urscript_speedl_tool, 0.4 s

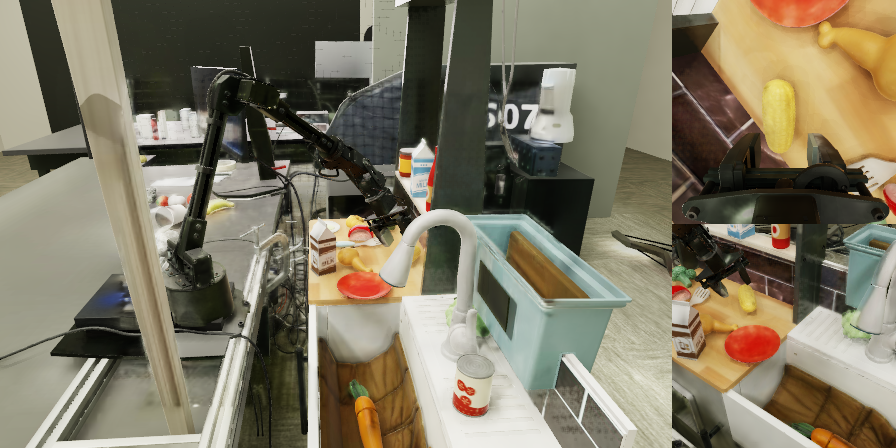R 115 352 812, 48 87 -4, -73 43 53, 41. Camera 543, -1 37 93, 100 2 0

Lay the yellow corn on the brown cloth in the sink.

speedl(in_tool([-0.002, -0.002, 0.012, 0.00, 0.00, 0.00]), a=5)
rq_move(46)
